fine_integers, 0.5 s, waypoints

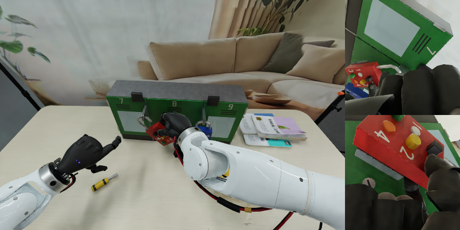R 534 40 177, 21 86 -47, -97 25 1, 22, tips -5 -137 190, -3 -166 188, -20 -127 109, -5 -129 101, 11 -124 92. L 461 231 171, 66 -24 -71, 57 -45 69, 95, tips -65 75 187, -56 184 194, -34 122 110, -15 126 104, -3 128 97. Camera 161 -12 613, 71 1 -70, 0 -100 -1
53358,3962,17684,-13211,17145,8087,2214,-483,-13700,18954,-342,-16551,18827,-1976,-12691,10922,-489,-12893,10099,1104,-12432,9225,46080,23138,17070,21741,11810,6757,9496,-6469,7491,18749,-5596,18395,19425,-3355,12231,10985,-1478,12602,10447,-283,12813,9707

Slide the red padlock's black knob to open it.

53743,3401,20148,-16341,19009,6223,0,-528,-13712,18975,-352,-16569,18839,-1976,-12691,10922,-489,-12893,10099,1104,-12432,9225,45202,25668,16966,21758,11829,6771,9500,-6473,7488,18747,-5598,18396,19425,-3355,12231,10984,-1478,12602,10446,-283,12813,9707
